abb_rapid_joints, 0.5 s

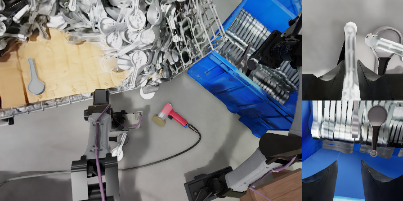R joints -28 127 135 -68 7 17, 444 -464 309, 39 -35 -85, -72 -70 -4, 37. L joints -11 131 81 -47 30 94, 353 94 38, -20 -47 -86, -96 26 9, 21. Camera 315 114 873, 12 -23 -97, -28 -94 19
T_ROB_R: MoveAbsJ [-27.6,126.7,134.8,-67.5,7.5,17.0], vmax, fine, tool0;
T_ROB_R: g_MoveTo 37.1;
T_ROB_L: MoveAbsJ [-11.3,131.4,81.1,-46.6,30.0,94.1], vmax, fine, tool0;
T_ROB_L: g_MoveTo 20.5;

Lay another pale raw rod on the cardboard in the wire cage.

T_ROB_R: g_MoveTo 36.2;
T_ROB_L: MoveAbsJ [-9.3,120.0,86.5,-57.4,26.5,85.0], vmax, fine, tool0;
T_ROB_L: g_MoveTo 0.0;
